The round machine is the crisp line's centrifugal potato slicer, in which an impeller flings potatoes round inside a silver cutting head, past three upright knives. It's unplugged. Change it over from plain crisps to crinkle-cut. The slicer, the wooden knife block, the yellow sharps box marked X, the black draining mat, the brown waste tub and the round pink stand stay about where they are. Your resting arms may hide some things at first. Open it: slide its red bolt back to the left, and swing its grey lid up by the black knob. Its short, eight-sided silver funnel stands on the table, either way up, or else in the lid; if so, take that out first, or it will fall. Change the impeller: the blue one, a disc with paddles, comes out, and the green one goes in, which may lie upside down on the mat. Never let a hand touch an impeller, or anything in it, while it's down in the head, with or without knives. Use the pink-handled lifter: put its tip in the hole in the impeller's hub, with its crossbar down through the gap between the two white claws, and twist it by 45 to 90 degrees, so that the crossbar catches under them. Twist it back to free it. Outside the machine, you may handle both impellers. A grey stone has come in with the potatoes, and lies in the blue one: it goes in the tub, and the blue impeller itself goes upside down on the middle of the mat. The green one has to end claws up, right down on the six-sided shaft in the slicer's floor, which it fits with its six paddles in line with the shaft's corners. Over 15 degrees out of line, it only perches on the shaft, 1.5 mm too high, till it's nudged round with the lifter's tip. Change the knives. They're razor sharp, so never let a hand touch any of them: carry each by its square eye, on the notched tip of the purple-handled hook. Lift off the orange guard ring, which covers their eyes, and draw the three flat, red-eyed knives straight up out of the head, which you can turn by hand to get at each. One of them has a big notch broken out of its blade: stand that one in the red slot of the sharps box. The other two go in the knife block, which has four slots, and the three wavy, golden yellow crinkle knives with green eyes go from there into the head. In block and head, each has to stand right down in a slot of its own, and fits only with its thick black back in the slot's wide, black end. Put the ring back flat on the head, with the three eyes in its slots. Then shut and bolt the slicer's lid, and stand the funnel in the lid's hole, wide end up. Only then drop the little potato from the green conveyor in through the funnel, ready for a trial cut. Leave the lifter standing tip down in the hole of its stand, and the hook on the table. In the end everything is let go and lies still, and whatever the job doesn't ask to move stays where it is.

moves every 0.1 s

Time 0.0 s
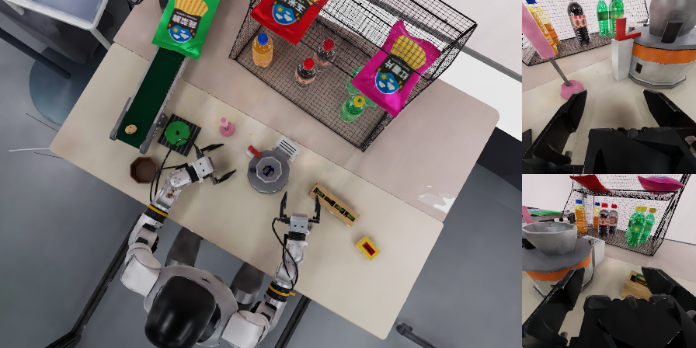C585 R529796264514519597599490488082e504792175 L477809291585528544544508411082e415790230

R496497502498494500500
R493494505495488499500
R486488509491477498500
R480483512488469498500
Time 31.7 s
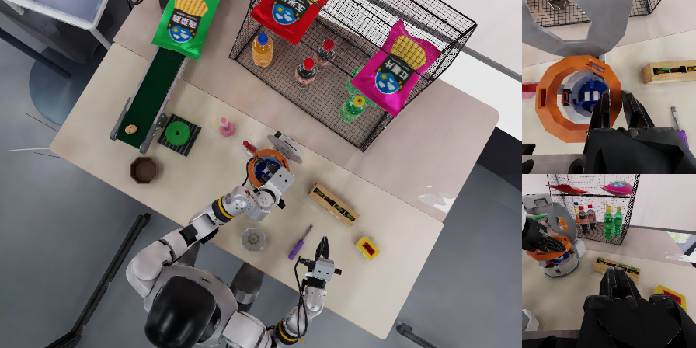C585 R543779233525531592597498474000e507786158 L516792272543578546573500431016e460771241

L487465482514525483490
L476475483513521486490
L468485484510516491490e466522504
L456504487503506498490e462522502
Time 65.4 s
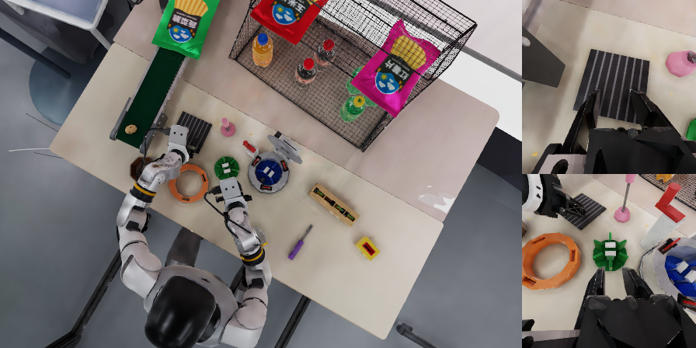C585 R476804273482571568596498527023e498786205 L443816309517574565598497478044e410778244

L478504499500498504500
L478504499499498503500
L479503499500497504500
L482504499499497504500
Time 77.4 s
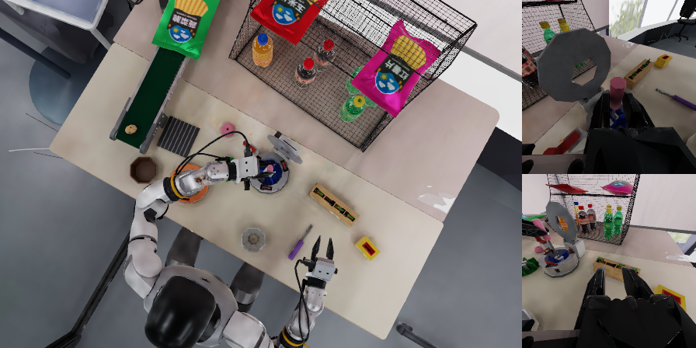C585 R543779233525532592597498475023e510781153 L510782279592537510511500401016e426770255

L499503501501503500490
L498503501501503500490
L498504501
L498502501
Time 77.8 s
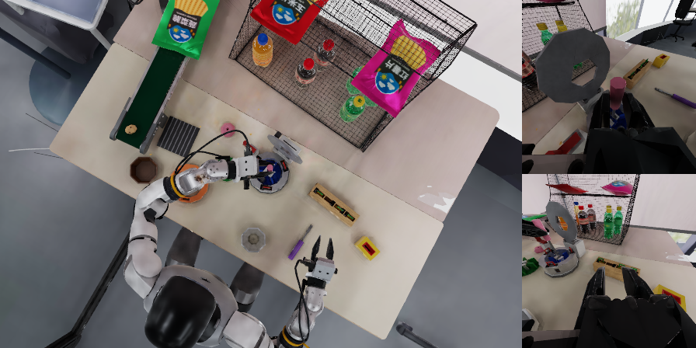C585 R543779233525532592597498475023e510781153 L510782279593536508508500400016e426770255

L499505501
L498508501
L498508501
L499506499
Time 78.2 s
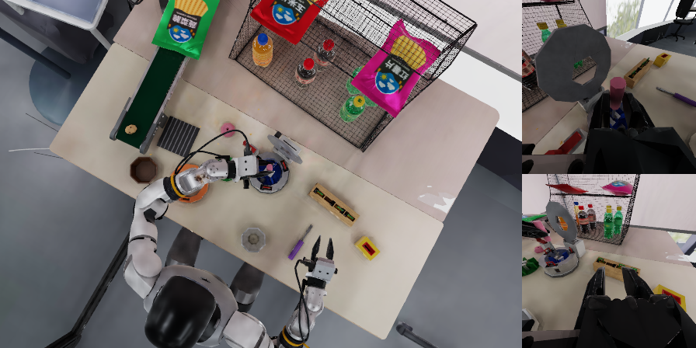C585 R543779233525532592597498475023e510781153 L510783279593536508509501400016e426770255

L499504499
L499504499
L499504499
L499504499
L499503500
hold
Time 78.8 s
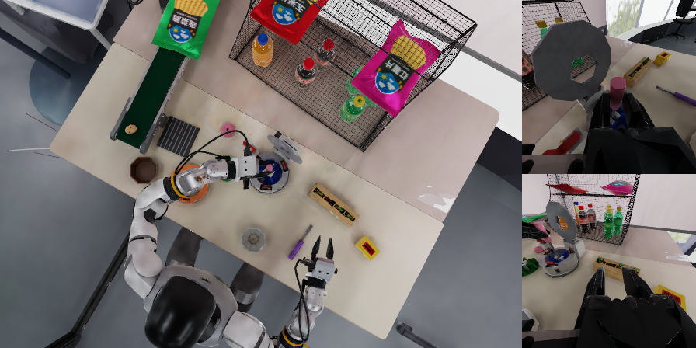C585 R543779233525532592597498475023e510781153 L510784279593536508508500400016e426770255

hold
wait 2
L500503500
L499505499
L499507500
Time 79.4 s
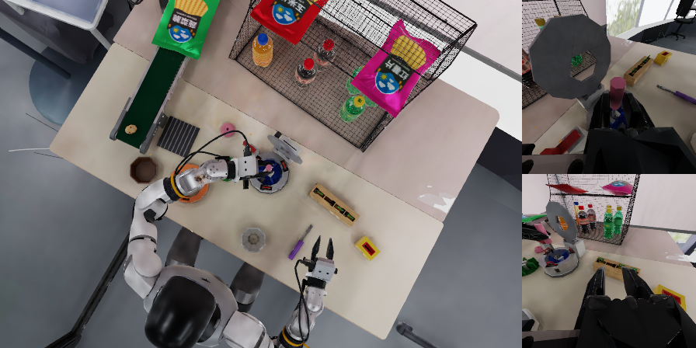C585 R543779233525532592597498475023e510781153 L509785279593536508508500400016e426771255

L500507499
L500505500
L500502500
hold
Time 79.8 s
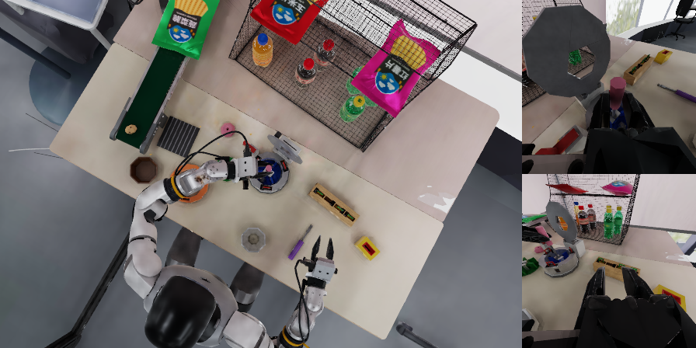C585 R543779233525532592597498475023e510781153 L509786279593536508508500400016e425771254

hold
L500504500
L500508501
L500507501
L500503500
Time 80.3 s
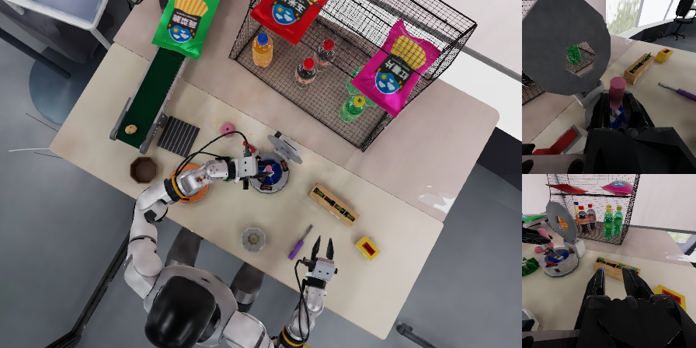C585 R543779233525532592597498475023e510781153 L509788279593536508508500400016e426772254

L500501500500498500490
L500501500500495501490
L500501501499489500490
L499500502499484500490
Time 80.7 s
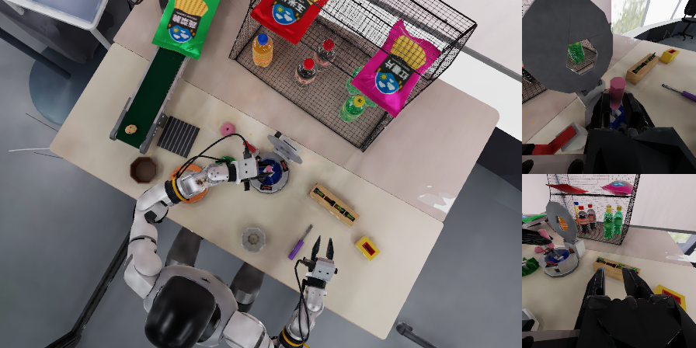C585 R543779233525532592597498475023e510781153 L509789279592536515516501401016e426774253

L499500502499480500490
L499498502499479500490
L498498502499479500490
L499497501500480500490
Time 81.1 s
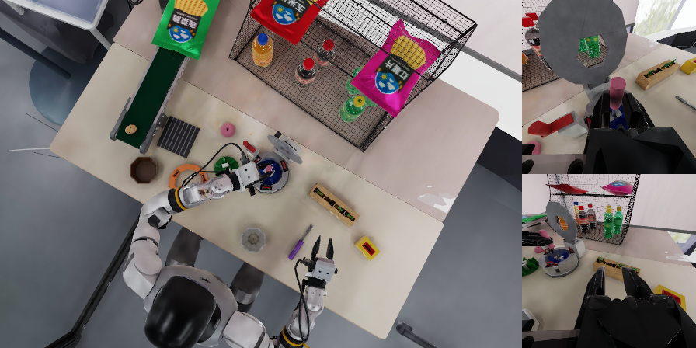C585 R543779233525532592597498475023e510781153 L509789281585537538540500408016e428779249

L498498501500480500490
L498499501500480500490
L498499501500480500490
L497499502500480500490
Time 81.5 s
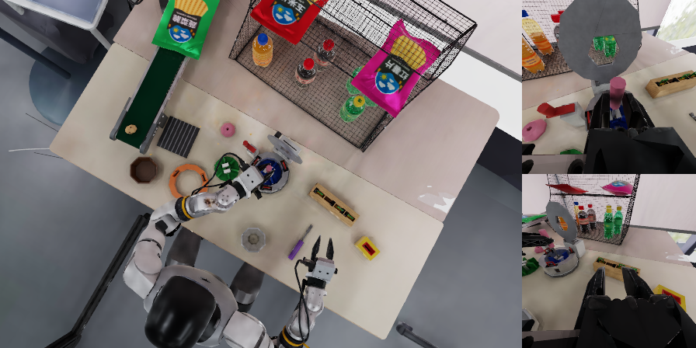C585 R543779233525532592597498475023e510781153 L508789281573537557562500421016e433783244

L496500502500480501490
L496500502501480501490
L497500500501480501490
L498500500501480501490
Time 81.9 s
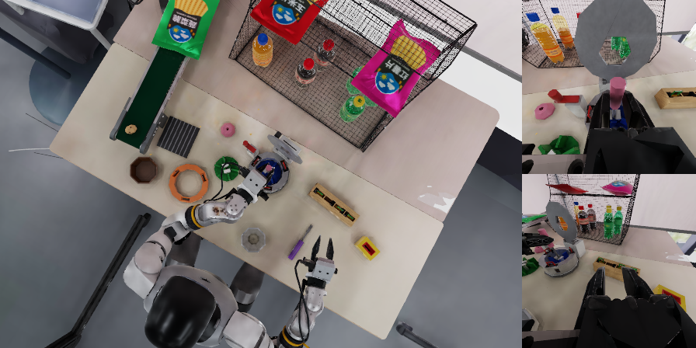C585 R543779233525532592597498475023e510781153 L508788282557537573579499439016e440785238

L499500500501485501490
L499500499501490501490
L500500499502495501490
L500499499502498501490
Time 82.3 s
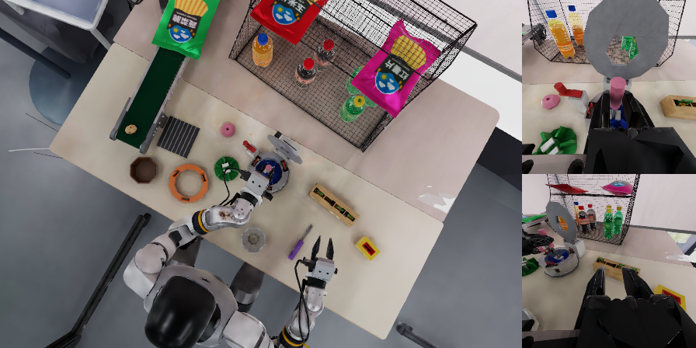C585 R543779233525532592597498475023e510781153 L507789283548537579586499448016e444786235

L500495498
L500491498
L500483498
L500477498
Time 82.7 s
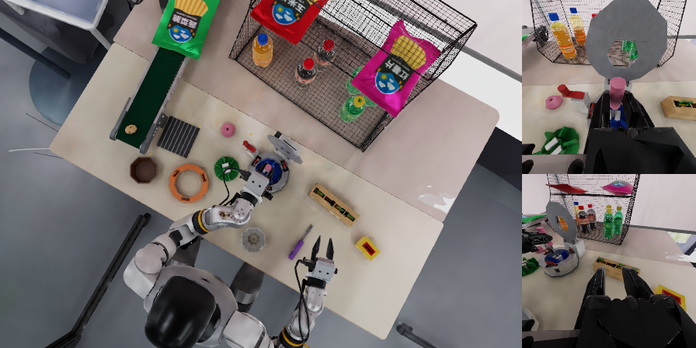C585 R543779233525532592597498475023e510781153 L507786283547537580586500449016e445785236

L501472497
L501472497
L502471497
L502472496
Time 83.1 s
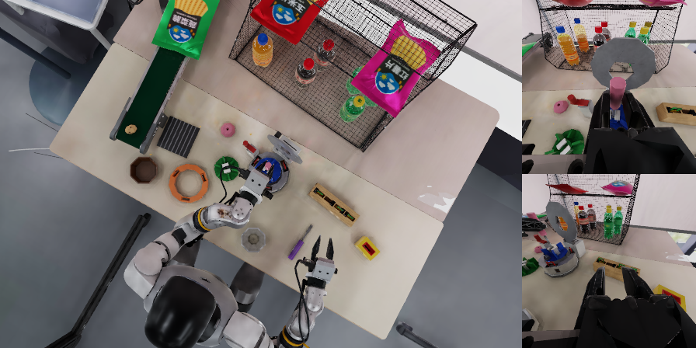C585 R543779233525532592597498475023e510781153 L506777284546537581587500450016e449782237

L502481496
L504490494
L504495495
L505495494
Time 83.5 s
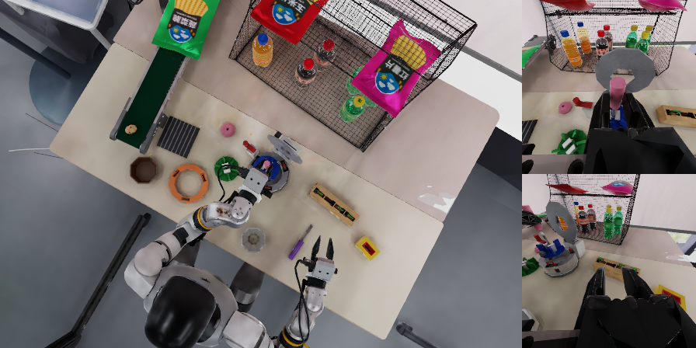C585 R543779233525532592597498475023e510781153 L505775284545537581587501451016e451781238

L506495494
L506495494
L505496495
L503498496
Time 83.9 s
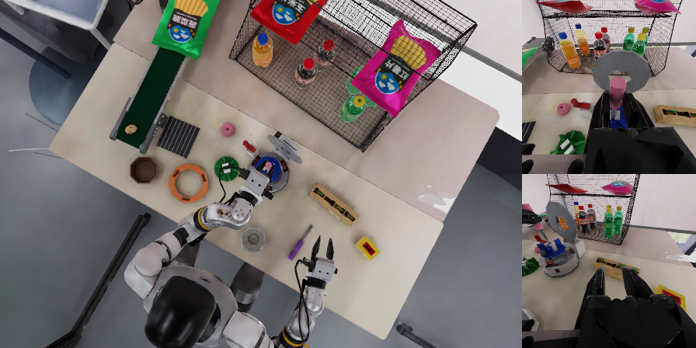C585 R543779233525532592597498475023e510781153 L507774283547536580586501449016e451781238

L501499498
hold
hold
hold
L499499499
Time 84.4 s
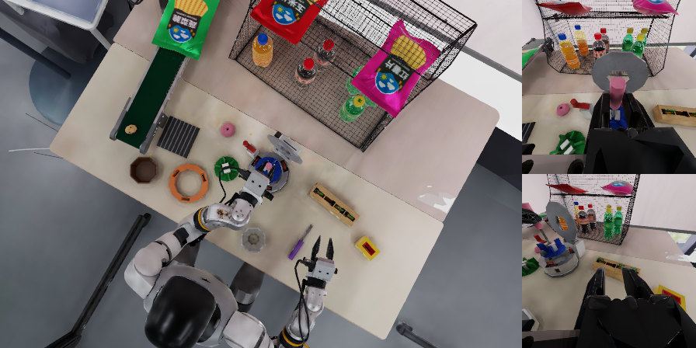C585 R543779233525532592597498475023e510781153 L507773282548536580586501449016e451781238

L498498498500502500490
L496496495500506500490
L493495494500509500490
L488494490499514501490
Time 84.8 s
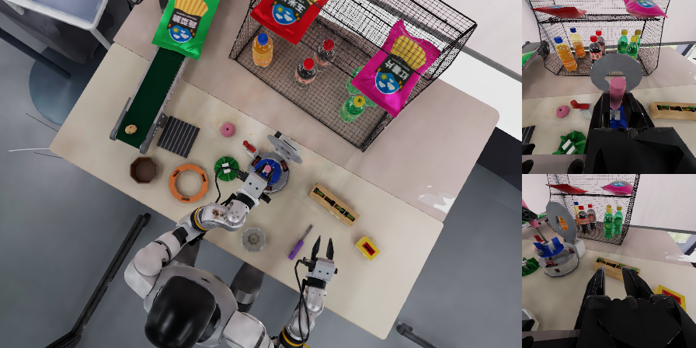C585 R543779233525532592597498475023e510781153 L506771280554535576581501442016e450781239

L486493488499517501490
L484492486499519501490
L484492485500519501490e481498515
L484495484499520501490e475497518
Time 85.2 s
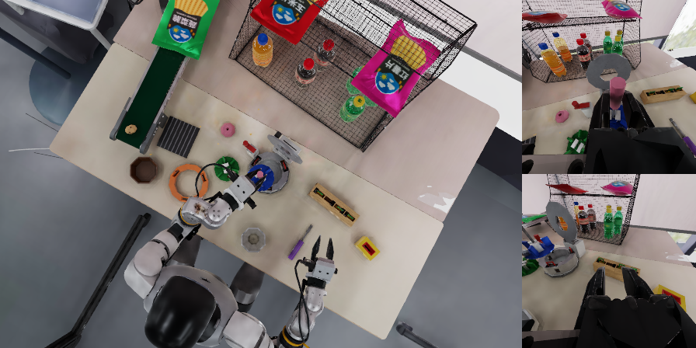C585 R543779233525532592597498475023e510781153 L501768275569536563567502426016e446781242

L484497483499520501490
L487500480498521499490
L486504480499520500490
L484512480499519500490e462504503
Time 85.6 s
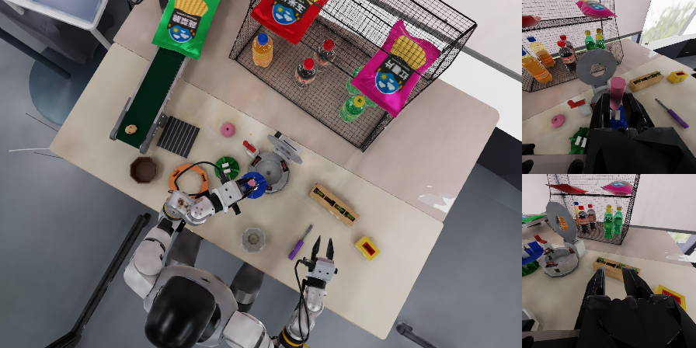C585 R543779233525532592597498475023e510781153 L496768268582537543546502411016e436781246

L484516480499519500490e454505500
L486519480499518499490
L487519481500518499490
L487520480501518499490
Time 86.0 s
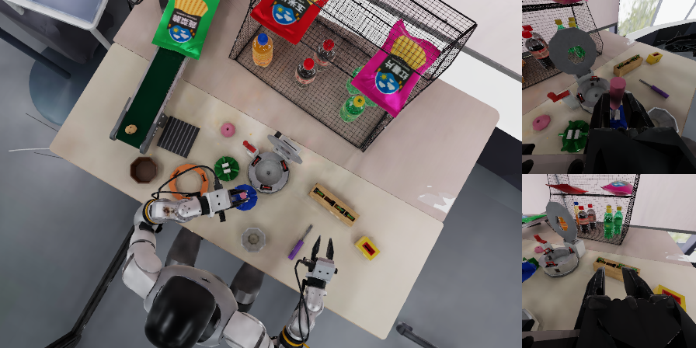C585 R543779233525532592597498475023e510781153 L491777259589539521523500403016e419782244

L487519481501518498490
L488518480501518497490
L489515484502515497490
L491512489502511498490
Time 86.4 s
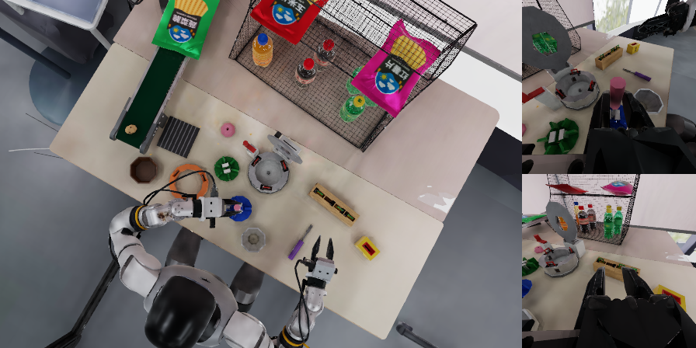C585 R543779233525532592597498475023e510781153 L487784251593538501502499400016e405780239

L493512495502508499490e482491494
L493512497501506499490e486492495
L493512498501505500490
L495507500
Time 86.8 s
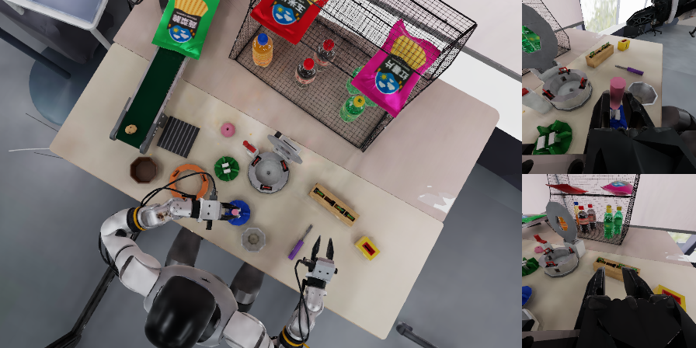C585 R543779233525532592597498475023e510781153 L485787248593537493492500400016e401778237

L496507504
L497509505
L497511505
L497508505
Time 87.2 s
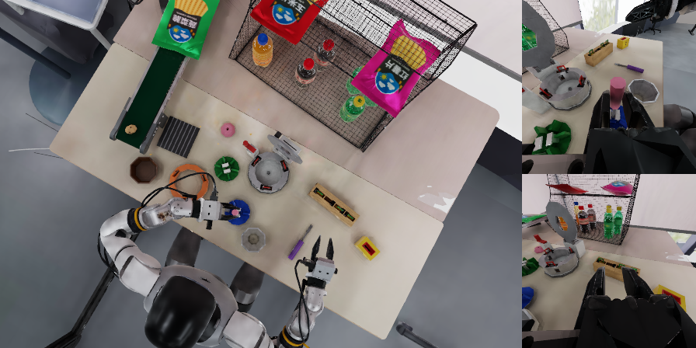C585 R543779233525532592597498475023e510781153 L485790248593537492492500400016e400778236

L497507505
L497508505
L497507504
L497506504
